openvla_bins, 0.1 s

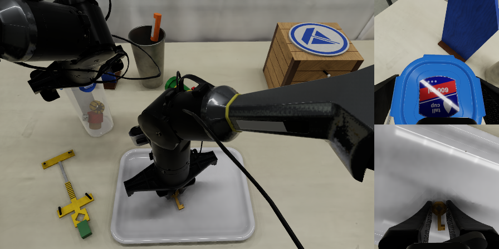R -27 125 500, -2 62 78, 93 -27 24, 19. L -213 -94 505, -42 7 91, 79 -47 40, 99. Camera 484, 2 -63 -78

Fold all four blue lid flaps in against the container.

128 126 125 127 129 127 28 128 126 126 128 128 127 255
